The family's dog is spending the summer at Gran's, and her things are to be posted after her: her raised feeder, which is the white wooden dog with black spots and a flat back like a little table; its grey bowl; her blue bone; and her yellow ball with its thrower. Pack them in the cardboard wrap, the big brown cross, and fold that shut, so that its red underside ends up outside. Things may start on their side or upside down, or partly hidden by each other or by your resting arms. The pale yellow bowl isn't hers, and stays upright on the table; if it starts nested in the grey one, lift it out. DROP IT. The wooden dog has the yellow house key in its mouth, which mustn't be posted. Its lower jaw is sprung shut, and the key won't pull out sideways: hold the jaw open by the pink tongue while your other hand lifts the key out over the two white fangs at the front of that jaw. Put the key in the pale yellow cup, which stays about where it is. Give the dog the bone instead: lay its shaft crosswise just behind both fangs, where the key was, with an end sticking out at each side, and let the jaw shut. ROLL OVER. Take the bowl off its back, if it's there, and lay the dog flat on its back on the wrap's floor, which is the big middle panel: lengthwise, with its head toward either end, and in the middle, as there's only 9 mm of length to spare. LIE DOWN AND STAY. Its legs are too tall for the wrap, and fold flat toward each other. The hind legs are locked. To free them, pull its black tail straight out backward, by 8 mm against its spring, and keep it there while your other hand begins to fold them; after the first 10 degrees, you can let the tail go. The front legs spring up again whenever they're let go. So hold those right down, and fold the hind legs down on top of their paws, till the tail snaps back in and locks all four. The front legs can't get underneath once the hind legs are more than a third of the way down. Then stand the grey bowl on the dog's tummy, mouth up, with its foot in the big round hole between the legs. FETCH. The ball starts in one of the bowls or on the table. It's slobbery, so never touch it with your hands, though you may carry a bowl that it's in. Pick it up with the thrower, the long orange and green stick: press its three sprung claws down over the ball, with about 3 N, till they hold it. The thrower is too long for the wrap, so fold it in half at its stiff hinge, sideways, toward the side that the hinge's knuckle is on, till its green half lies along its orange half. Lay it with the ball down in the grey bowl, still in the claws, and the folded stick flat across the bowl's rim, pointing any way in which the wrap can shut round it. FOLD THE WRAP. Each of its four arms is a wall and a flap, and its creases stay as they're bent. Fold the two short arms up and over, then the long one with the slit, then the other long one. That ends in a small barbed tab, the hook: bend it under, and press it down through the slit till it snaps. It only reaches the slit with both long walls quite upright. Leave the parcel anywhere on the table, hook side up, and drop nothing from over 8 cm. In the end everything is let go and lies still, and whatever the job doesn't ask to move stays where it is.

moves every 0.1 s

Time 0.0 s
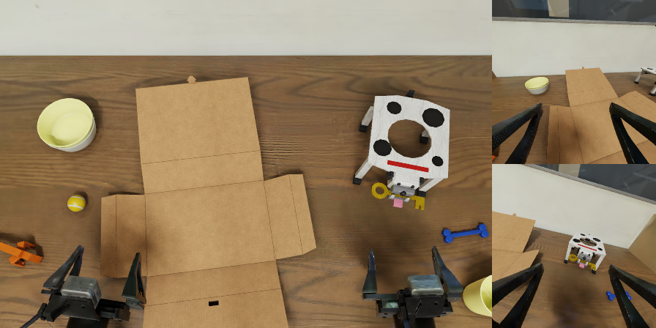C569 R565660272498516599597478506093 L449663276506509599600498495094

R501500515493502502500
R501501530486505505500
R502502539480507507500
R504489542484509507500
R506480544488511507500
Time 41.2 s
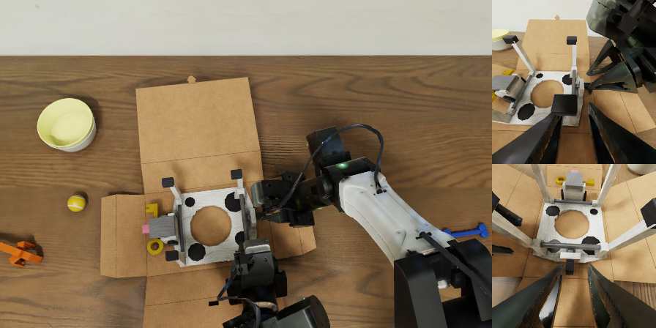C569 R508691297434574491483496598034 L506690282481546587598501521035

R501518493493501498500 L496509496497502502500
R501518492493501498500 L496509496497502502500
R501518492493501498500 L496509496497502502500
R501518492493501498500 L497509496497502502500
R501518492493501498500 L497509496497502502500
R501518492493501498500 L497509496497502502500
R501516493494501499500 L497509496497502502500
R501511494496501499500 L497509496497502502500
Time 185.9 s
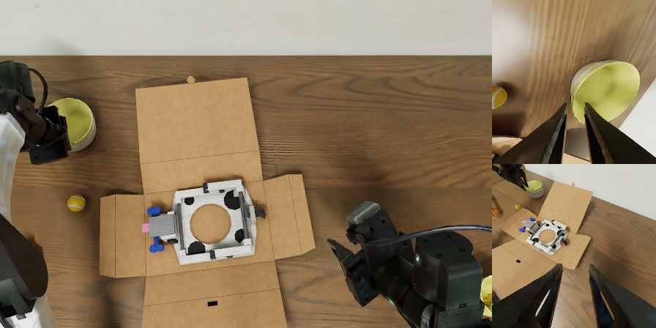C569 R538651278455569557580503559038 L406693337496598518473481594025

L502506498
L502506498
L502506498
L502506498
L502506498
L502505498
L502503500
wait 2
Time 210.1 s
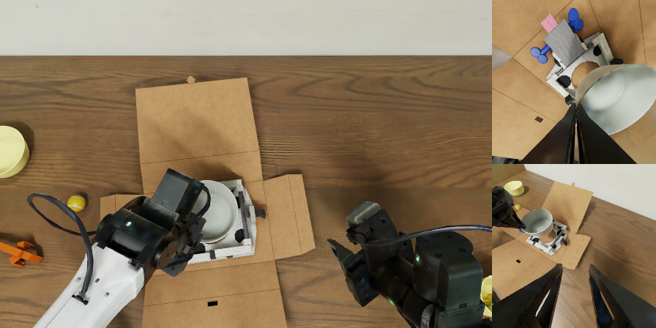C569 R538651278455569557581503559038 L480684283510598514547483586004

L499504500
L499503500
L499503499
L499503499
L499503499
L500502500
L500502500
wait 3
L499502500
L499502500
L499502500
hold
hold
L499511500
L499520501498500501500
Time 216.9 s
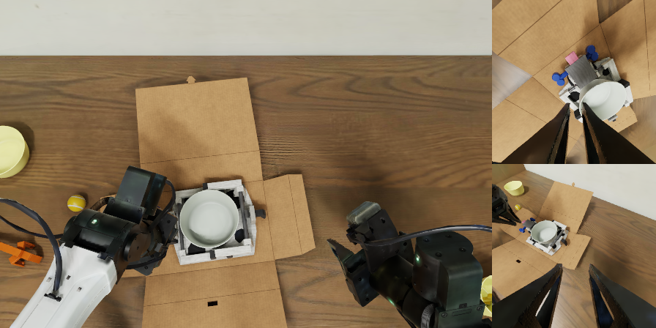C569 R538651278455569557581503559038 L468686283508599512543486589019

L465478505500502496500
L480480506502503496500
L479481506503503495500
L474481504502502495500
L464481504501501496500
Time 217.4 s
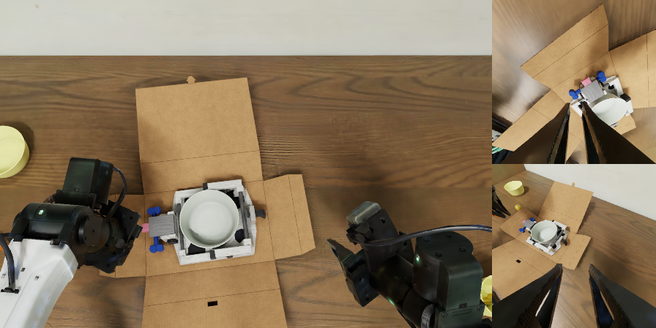C569 R538651278455569557581503559038 L451683282508599506540491591019

L477482506503502496500
L477485506502503497516
L472487503500502496516
L463488504499501497507
L475491505500502497500
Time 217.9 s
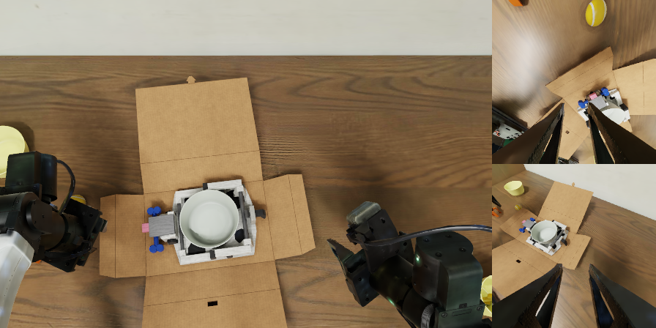C569 R538651278455569557581503559038 L437680282509600504538493592034

L476492505501502497500
L471492504500502497500
L461492504499500497500
L474493505500501497500
L473494505501502498500
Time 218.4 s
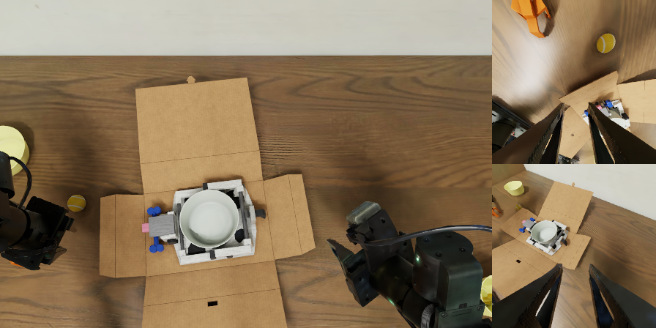C569 R538651278455569557581503559038 L425680281510599499536497593034

L469495504500501498500
L459496504499500498500
L457497503498500498500
L457498503499500498500
L456498503499500499500
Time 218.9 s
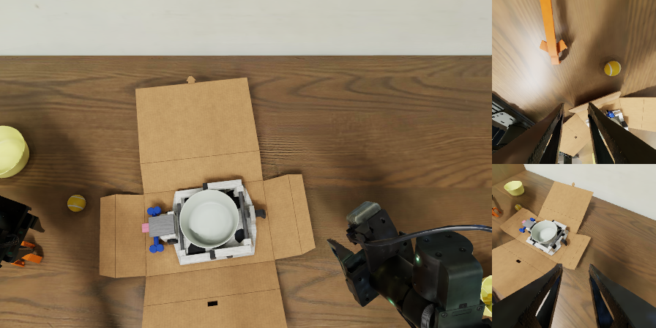C569 R538651278455569557581503559038 L409681281513599495533501594034

L470497502
L469498502500501500500
L467499501499500500500
L461500501498499500500
L467501499
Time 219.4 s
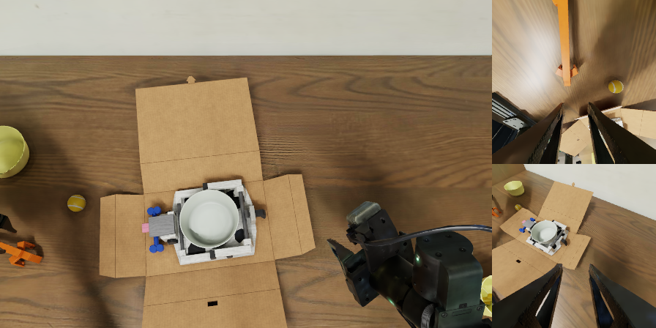C569 R538651278455569557581503559038 L397682281514599492531503595034

L475504501
L481506501500500501500
L484507501
L485506501
L485504502501500501500
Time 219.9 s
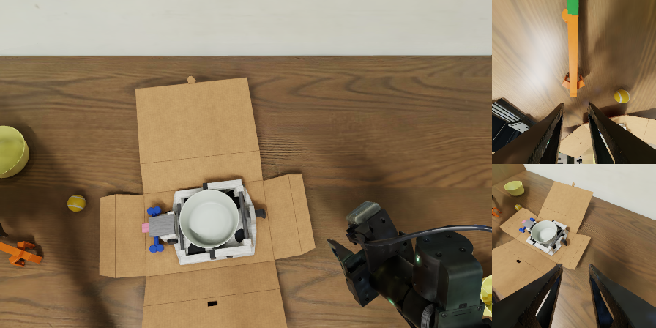C569 R538651278455569557581503559038 L391686279515598488532506595034

L486503503
L486504503
L486503503501499501500
L487503503
L489501504
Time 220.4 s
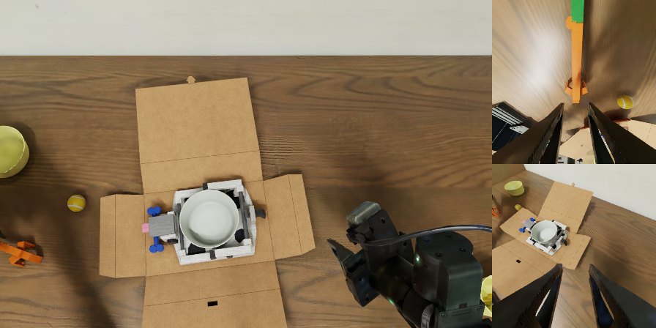C569 R538651278455569557581503559038 L389689279516598487532507595034

L491499504
L491497504
L491497504
L491497504
L491497504
L492497504
L492497504
L494497503
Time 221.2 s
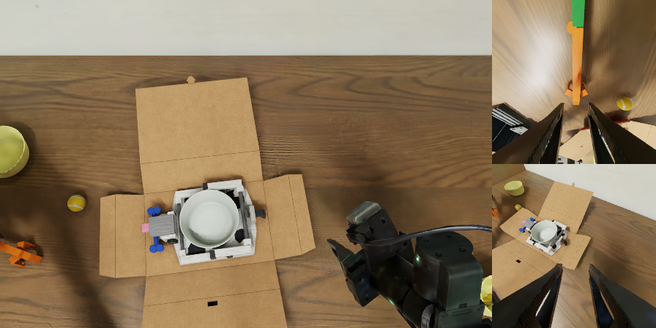C569 R538651278455569557581503559038 L388689279515598488531507595034

L495498503
L495498503
L495498502
L495498502
L496498502
L496498503
L496498503
L496498503
L496499502
L496499502
L497499501
L497499501
L497499502
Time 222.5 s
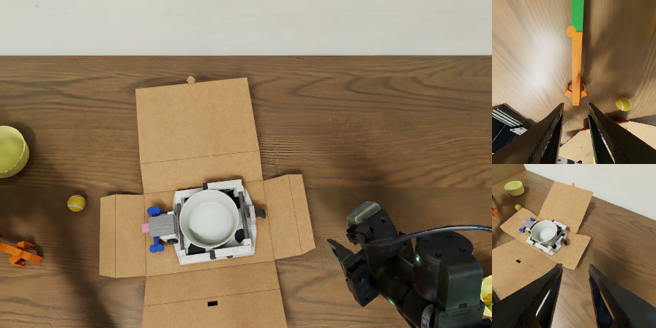C569 R538651278455569557581503559038 L387689280515598488531507595034

L498499501
hold
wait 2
L500508501
L500515501
L502520498499501499500
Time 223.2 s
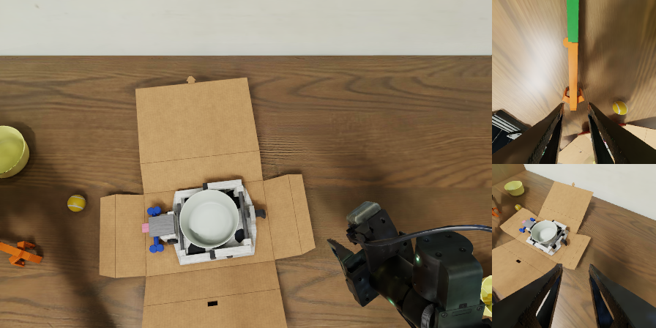C569 R538651278455569557581503559038 L385690282512599491531505595034

L506521493497501497500
L507519492497501497500
L507516493498501497500
L507515493498501497500
L508515493498500497500
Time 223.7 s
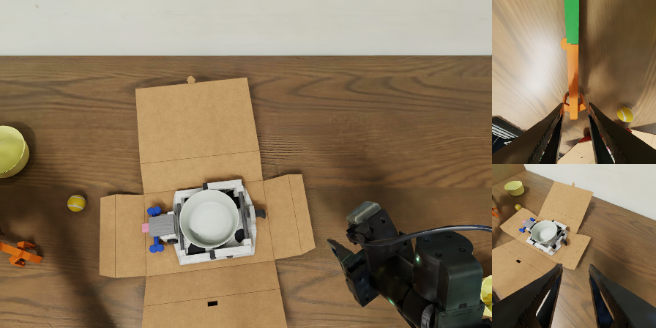C569 R538651278455569557581503559038 L385694281512599491532505595034

L508516493497500497500
L509515493497500497500
L508512494497500497500
L508509494498500498500
L508507494
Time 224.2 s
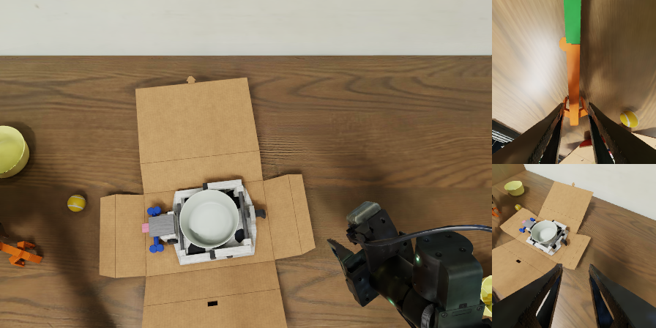C569 R538651278455569557581503559038 L385698281513599491532505595034

L508506494498500498500
L508504494498500498500
L507504495
L507504495
L507504495
L507504495
L507504495
L506502496
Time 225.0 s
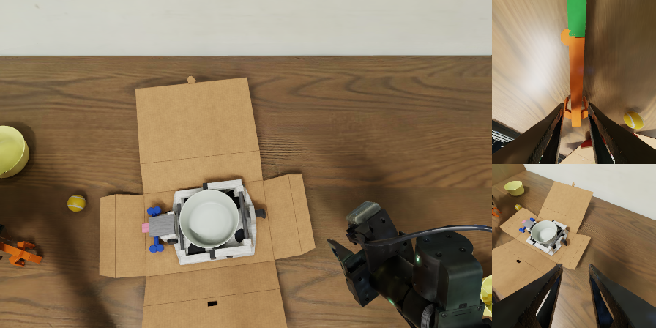C569 R538651278455569557581503559038 L386699280514598489532506594034

L504500499
L502499500
L502499500
L502499500
L502499500
L502499500
L502498501
L501498501
L501498501
L501498501
L501498501
L501498501500500500466
L501498501500500500466
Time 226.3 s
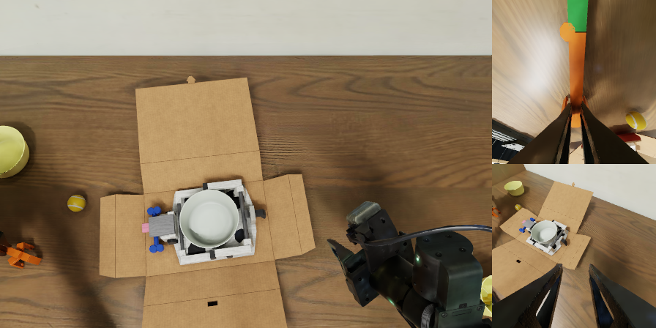C569 R538651278455569557581503559038 L387700279515598488532506594013

L501498501500500500488
L501498501500500500488
L501498501500500500488
L500498502
L500498502
L499498502
L499498501
L499498501
L499498501
L499498501
L499498502
L499498502
L499498501
L499498501
L499498501
L499498502
R488493506495498506500 L497484504504500504490
R477487512490496512500 L496470506508500507490
R469479517487495517500 L501457507512501507490
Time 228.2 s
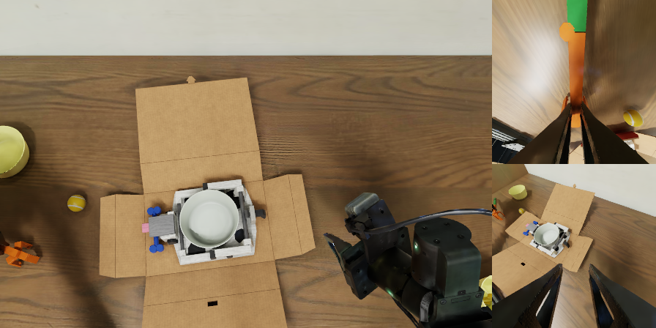C569 R536650280453569555580508559038 L386698280513599490532505594013

R463478517485494519500 L508449507515503506490
R471482509489495515500 L510465503511503503490
R472480508490495515500 L523477501510506496490
R472480508489494516500 L536484499510509491490
R472481509490494515500 L538484500510510490490
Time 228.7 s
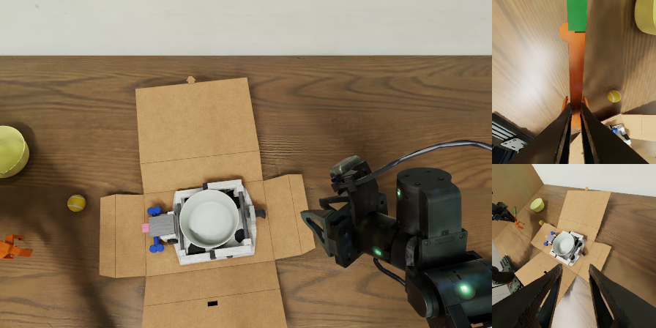C569 R526644287437567539573535558038 L391684281509599504536492593013

R471482508489494516500 L541477503513511490490
R469480508488494516500 L543476504515512489490
R472481508489494515500 L541479503513512489490
R471481508488494515500 L542478504514512488490
R470480509487494516500 L545478504515513488490
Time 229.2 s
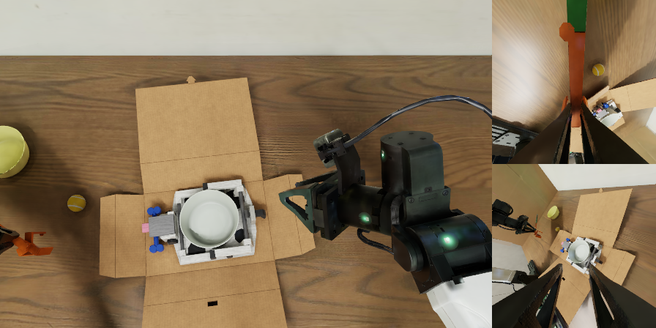C569 R517639293424559527563555555038 L405675281522596516545475586013

R472481508488494515500 L542479503514511489490
R472482507487494516462 L543477503515512488490
R470480508487494516462 L545476503515512487490
R472481507488494515487 L542479503514511488490
R472480509488494516500 L543477503515512488490
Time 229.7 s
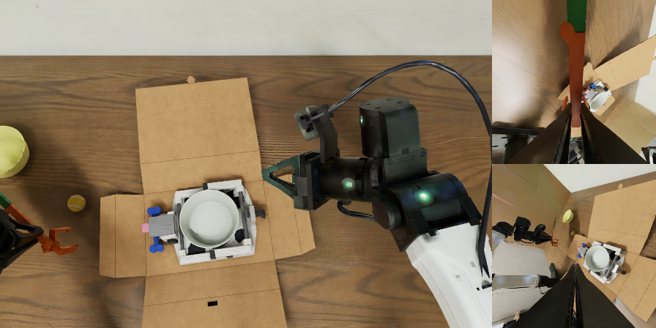C569 R509635298415550516551572548000 L418668281534590526551459576013

R471478510487493517500 L545475502515512487490
R473480508488494515500 L541477502514511488490
R472481507487493515500 L542476502515511487490
R471479508486493516500 L545475501515512487490
R474481508487494515500 L542476500514511487490
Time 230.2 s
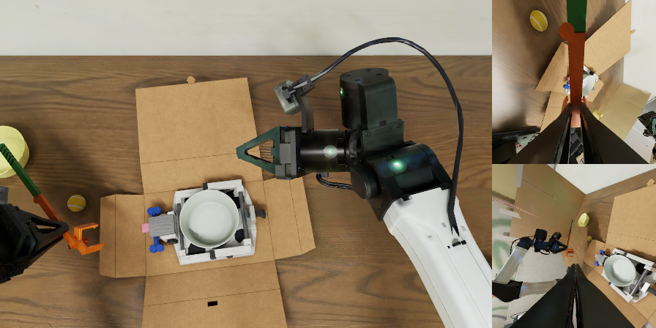C569 R498628305406532505532586540000 L434659281550580533554442560013

R474483507485494514500 L543474501515511487490
R473482507483493515500 L544474500515511486490
R475483506484493513500 L541476500514510487490
R475485505481493513500 L541474500514511486490
R474484507481493514500 L542473501515511486490
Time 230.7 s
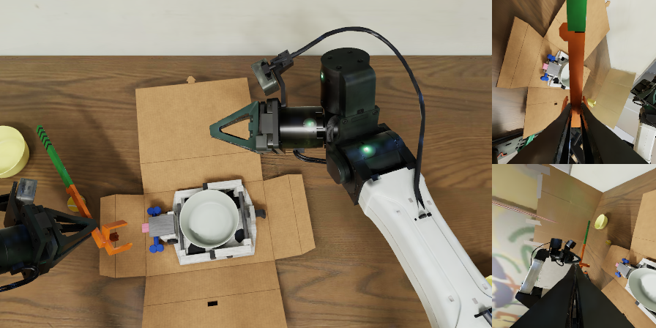C569 R489621311401513497512594532000 L449650280563569536553428544013

R476487506481493512500 L539475501514510486490
R476492506477492510500 L540473499514510485490
R475493509476492511500 L542472498514510484490
R477493508477493509500 L539473497512509485490
R485500504478495504500 L540472495510509484490
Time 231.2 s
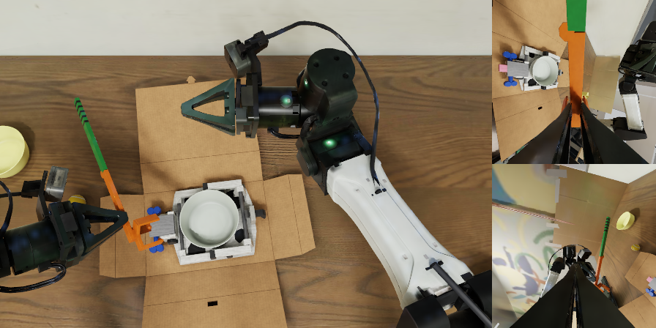C569 R480616315401494489493598518000 L463642281575554539550416521013

R492502502483497500500 L539473495509509484490
R495499501491498500500 L537475494507509484490
R496498500497499500500 L526482492502507487490
R496500501 L522485491500506488490
R496500501 L520487493501506490490
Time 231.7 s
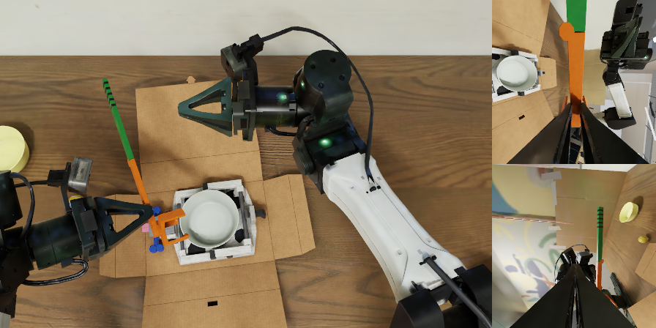C569 R480617315401493488492599506000 L473635281583541538542409507013

R496500501 L520486492502506490490
R496500501 L518488492501506491490
R496500501 L515490492500506492490
R496501501 L514491492500505492490
R497502501 L512492493501505493490
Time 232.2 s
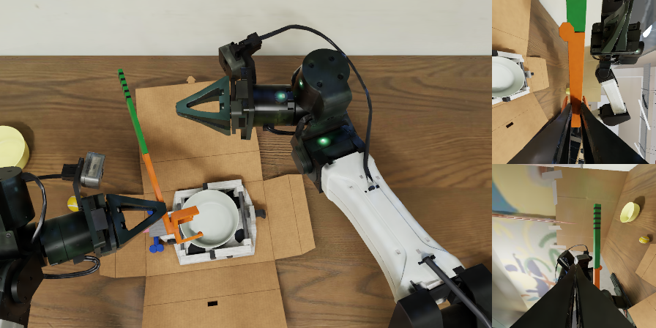C569 R479616315401493488492599507000 L478631281586535536537407501013

R498503501 L512492491500505493490
L512492492500505494490
L510494492500505495490
L507495492499504496490
L505497493499504496490
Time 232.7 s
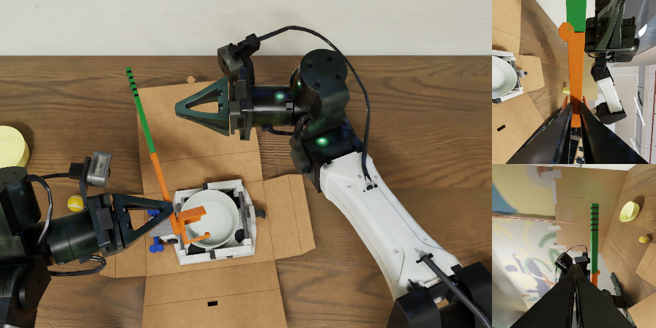C569 R478617315401493488492599507000 L481629280588532535534406500013

L504497493500504497490
L504497493501504497490
L504497493501504497490
L504497493501503497490
L504498494501503497490
L504498493501503497490
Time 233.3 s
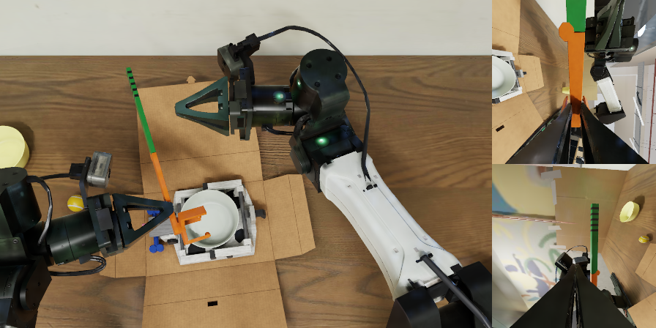C569 R478617315401493488492599507000 L481629280589531535533406500013

L504498493500504498490
L504497493500504498490
L504496494501504498490
L504495495503504498490
L504495495503504498490
L504495495503504498490
L503495495503504498490
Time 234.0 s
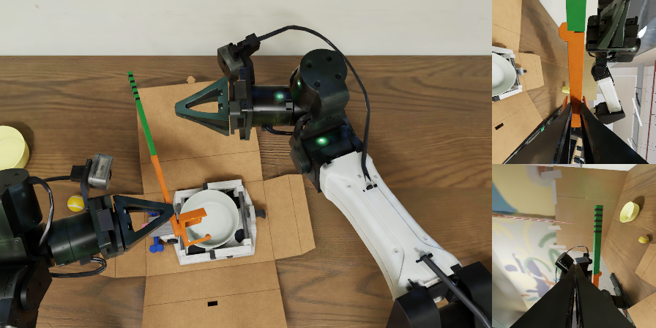C569 R478617315401493488492599507000 L481630280589531534532405502013

L503495495503504498490
L503495496503503498490
L503496497502503499490
L503496496502502499490
L502497496502502499490
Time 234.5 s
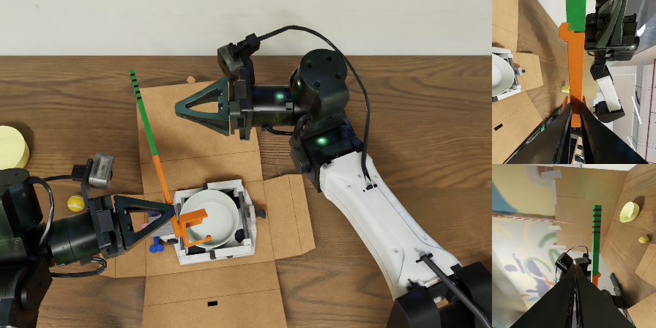C569 R478617315401493488492599507000 L481629279589530533532405501013

L502497497502502499490
L502497497502502499490
L502497497502502499490
L502497497
L502497497502502499490
L502497497
L501498497
L501499497
L500499498
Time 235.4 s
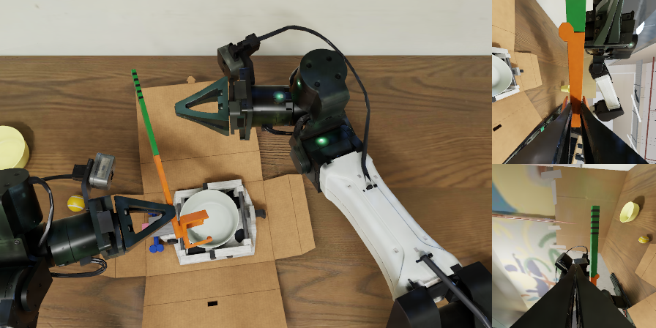C569 R478617315401493488492599507000 L482629279590529532531405499013

hold
hold
hold
hold
hold
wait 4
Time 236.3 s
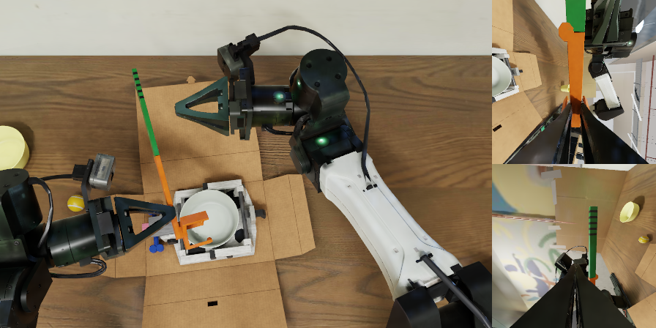C569 R478617315401493488492599507000 L482628278590529532531405498013

hold
hold
R488498499
R476497497500499501500
R466496496
R464496499501501501500
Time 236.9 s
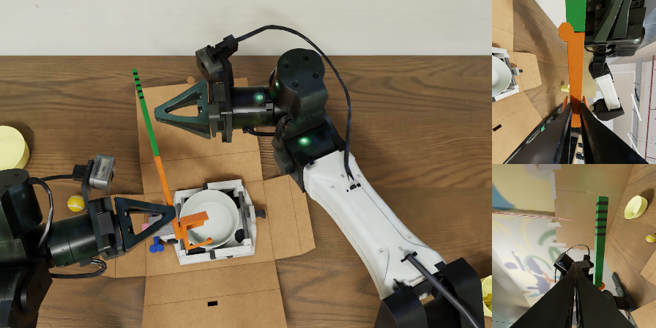C569 R470616312402493483492599506000 L482628278590529532531405498013

R470503504501503501500
R476509507502504502500
R483518511501504501500
R487523514501503501500
R491524513501501502500
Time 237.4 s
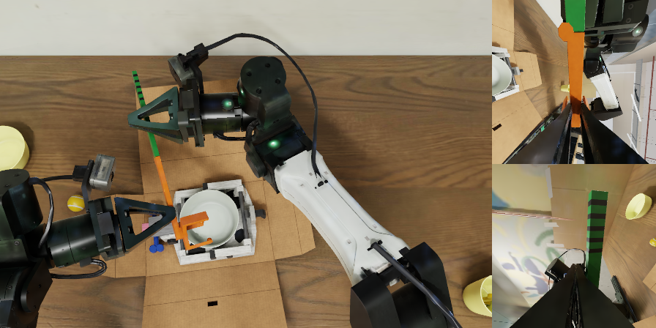C569 R461621313402492482490599508000 L482629278590530532531405499013

R492525511
R492532507498499500500
R492537503496498499500
R493537497496497499500 L501498500
R494537491495496499500 L501498500
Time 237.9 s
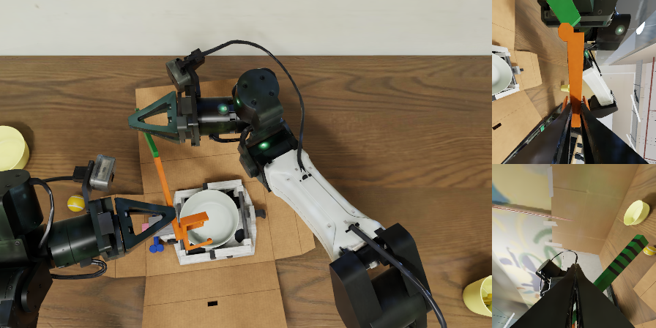C569 R459628316402489481486598514000 L482629278590530532531405500013

R496539485494496498500
R497542481493495497500
R499540476493495497500
R501536473494494498500
R503529471494494498500
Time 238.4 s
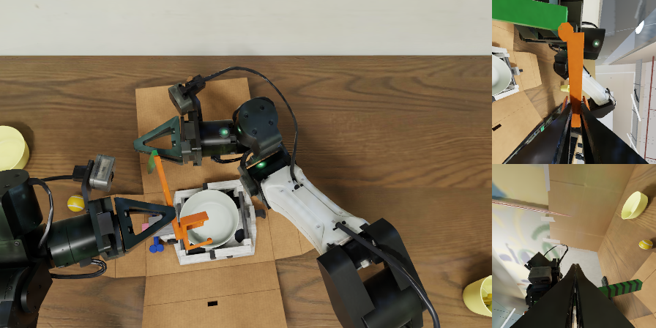C569 R459639310403488478485598513000 L482628278590529532531405499013

R505521469494493498500
R507514467495493498500
R509505465496493498500 L499502501
R510494464498493499500 L499502501
R512481463500493501500 L499502501
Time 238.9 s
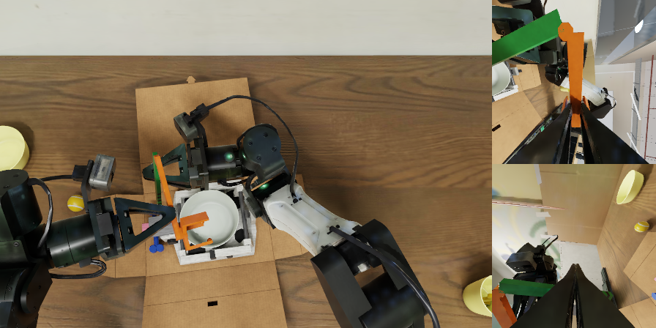C569 R461647302404489475487599506000 L482628278590528532531405498013

R513474465502494502500 L499502501
R513472467501494501500 L499502502
R512471471501496501500 L499503502
R512470473502497502500 L499503503
R511470475502497502500 L499503503
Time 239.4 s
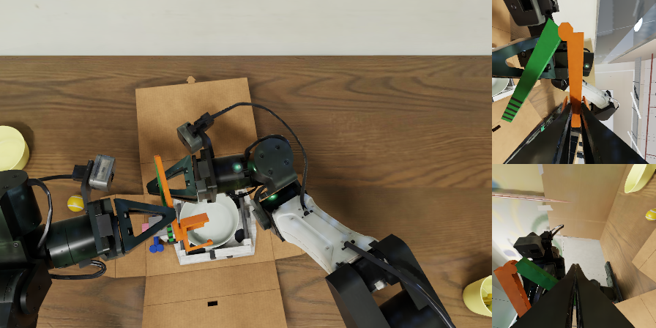C569 R464643295405488471486599506000 L482628278591528532531405497013

R511470477502498502500 L499503503
R508475481 L499504503497499500490
R506479485 L499504503497499500490
R505484488 L499504503497498500490
R504486489 L499504503497498501490
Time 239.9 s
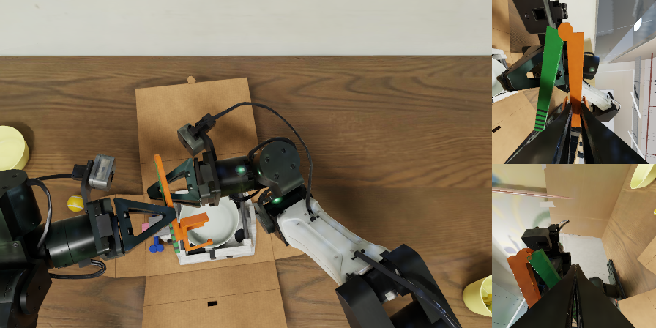C569 R466639292406488469485599507000 L482627278591528532530405496013

R504487489 L499504503497498500490
R504487489 L499505502496498500490
R504487489 L499505502496498500490
R505487490 L499506502495498500490
R505487490 L499506502495498500490
R505487490 L499506502495498500490
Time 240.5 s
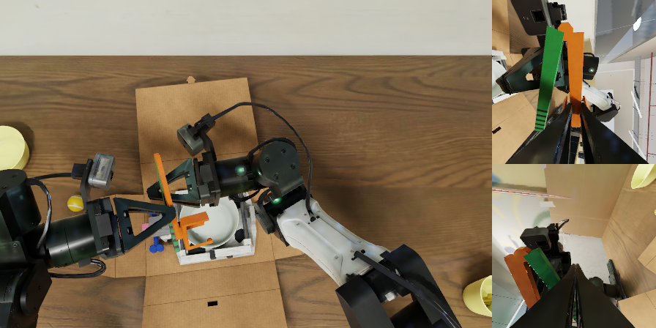C569 R466638292406488469485599507000 L482627278591527532530405495013

R505487490 L499506502495498500490
R505487489 L499506502495498500490
R503488491 L499506502496498501490
R502492494 L499506502497499501490
R501495496 L499505502497499501490
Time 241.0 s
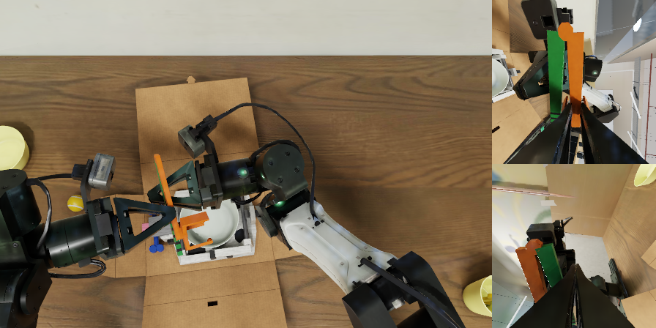C569 R467636290406488469485599507000 L482627278591528532530405496013

R501496497 L499505502497499501490
R501495498 L499504502
R501495498 L499504503
R501495499 L499504503
R501495499 L499504503
R501495498 L499504503
R501495499 L499504503
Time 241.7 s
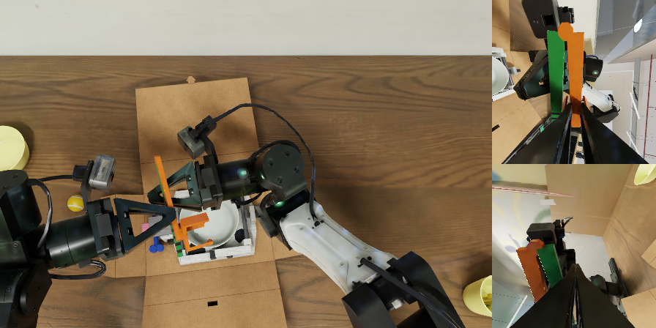C569 R467636289406488468485599507000 L482627278591528531530405497013

R501495499 L499504503
R501495499 L499503503
R501495499 L499502502
R501495499
R501495499
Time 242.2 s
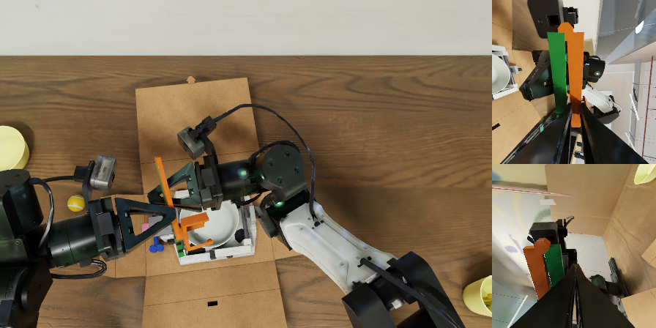C569 R467637289406488468485599506000 L482628278591529531530405500013

R501495499 L499499502
R500495499 L499499502
R500495500 L499499502
R500495500 L499499502
R500495500 L499499502
